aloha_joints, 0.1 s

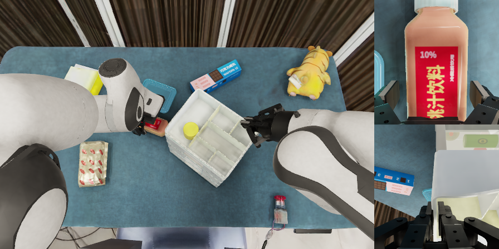R joints 45 -34 -43 -162 27 159 57, 433 -157 242, 36 53 -77, -83 56 0, 5. L joints -8 22 -2 -134 -14 154 66, 498 153 25, -4 -11 -99, -95 30 1, 75. Camera 192 -17 845, 35 3 -94, 7 -100 -1
[-0.147, 0.380, -0.028, -2.338, -0.252, 2.684, 1.151, 0.88, 0.780, -0.585, -0.756, -2.834, 0.467, 2.781, 0.998, 0.06]

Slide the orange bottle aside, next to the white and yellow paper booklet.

[-0.147, 0.368, -0.026, -2.347, -0.251, 2.682, 1.149, 0.88, 0.780, -0.584, -0.754, -2.834, 0.467, 2.781, 0.996, 0.00]
